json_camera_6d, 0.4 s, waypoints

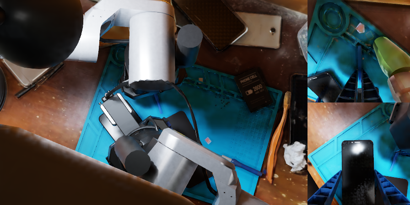R -41 68 870, -23 -12 97, 79 -60 11, 70. L 2 -23 895, 0 19 98, 95 -29 6, 6. Camera 893, 0 -18 -98
{"right": {"position": [-0.041, 0.068, 0.870], "rotation": [-0.565, -0.793, -0.230, 0.793, -0.598, 0.114], "gripper": 0.070}, "left": {"position": [0.002, -0.023, 0.895], "rotation": [-0.298, -0.936, 0.185, 0.955, -0.292, 0.060], "gripper": 0.006}}

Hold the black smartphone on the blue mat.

{"right": {"position": [-0.044, 0.069, 0.878], "rotation": [-0.569, -0.790, -0.228, 0.789, -0.603, 0.118], "gripper": 0.056}, "left": {"position": [0.007, -0.020, 0.894], "rotation": [-0.292, -0.937, 0.191, 0.956, -0.287, 0.052], "gripper": 0.000}}
